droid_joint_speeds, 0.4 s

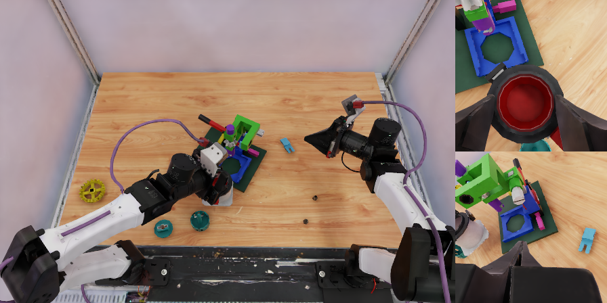R joints -4 68 38 13 -55 10, 322 -184 215, 60 78 -17, 68 -61 -40, 0. L joints -45 60 35 -7 2 0, 225 72 149, 58 -62 -53, -72 -69 2, 65. Camera -172 22 954, 52 2 -86, 1 -100 -2

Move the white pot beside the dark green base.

[0.00, 0.00, 0.00, 0.00, 0.00, 0.00, 1.00, 0.82, -0.38, -0.31, -0.04, 0.28, 0.15, 0.41]
